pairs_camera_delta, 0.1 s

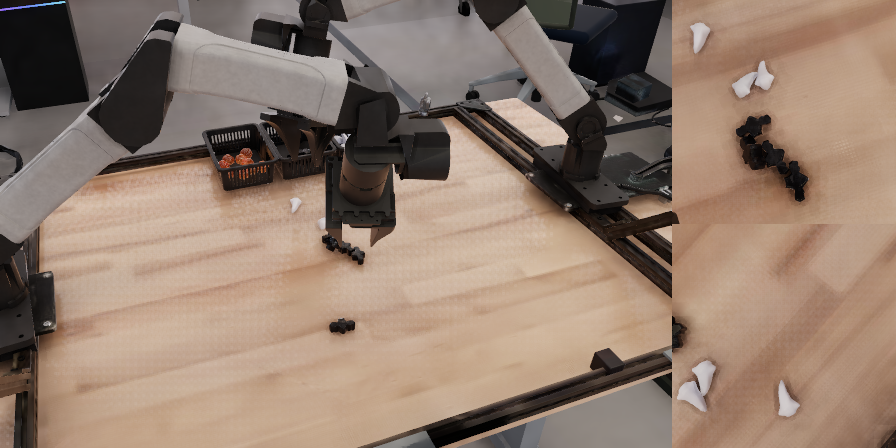R -49 -114 1049, -18 95 26, -87 -28 40, 40. L 29 23 875, -5 35 94, 100 1 5, 41. Camera 595, 0 -82 -57

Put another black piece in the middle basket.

R: position x=-10 y=+7 z=+3 rotation rx=-1.0 ry=-1.3 rz=+0.5 grip=+1 | L: position x=+8 y=-3 z=-1 rotation rx=-1.9 ry=+0.0 rz=-2.5 grip=+1
